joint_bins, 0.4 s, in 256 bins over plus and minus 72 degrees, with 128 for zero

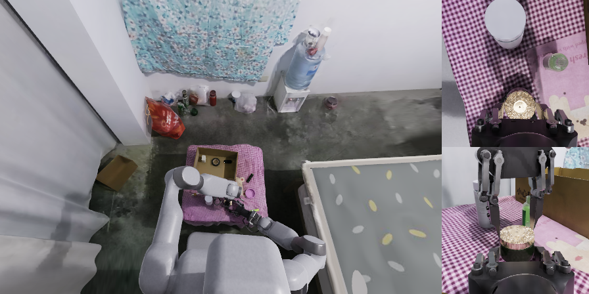R joints -38 52 -56 63 40 34 -9, 395 -28 7, 47 81 -35, 87 -50 0, 55. L joints -24 -91 109 -77 112 -37 -18, 393 -28 45, 0 0 -100, 98 -18 0, 52. Camera 78 26 1446, 46 1 -89, 7 -100 2

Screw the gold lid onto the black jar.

128 128 128 128 128 128 128 146 128 128 128 128 200 167 97 34
